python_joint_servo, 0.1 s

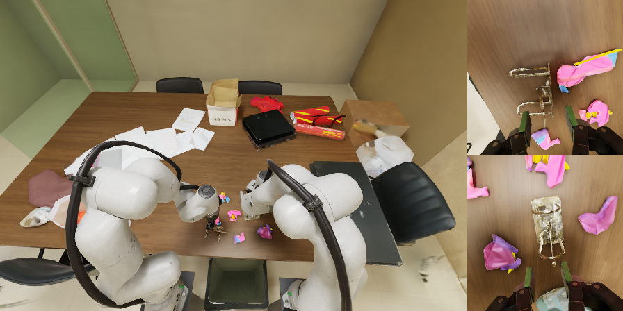R joints 41 18 -15 -146 16 163 -86, 411 -123 108, 0 -1 -100, 99 17 0, 39. L joints 21 14 -39 -159 42 167 -137, 316 130 110, 0 0 -100, 98 -17 0, 50. Camera -91 -12 1187, 63 4 -77, 6 -100 -1
right.servo_j([0.718, 0.321, -0.256, -2.545, 0.272, 2.842, -1.506])
right.gripper.move(0.039)
left.servo_j([0.375, 0.243, -0.686, -2.784, 0.731, 2.910, -2.392])
left.gripper.move(0.050)

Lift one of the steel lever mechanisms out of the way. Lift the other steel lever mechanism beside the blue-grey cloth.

right.servo_j([0.724, 0.341, -0.244, -2.523, 0.276, 2.840, -1.491])
right.gripper.move(0.040)
left.servo_j([0.314, 0.280, -0.603, -2.765, 0.826, 2.924, -2.444])
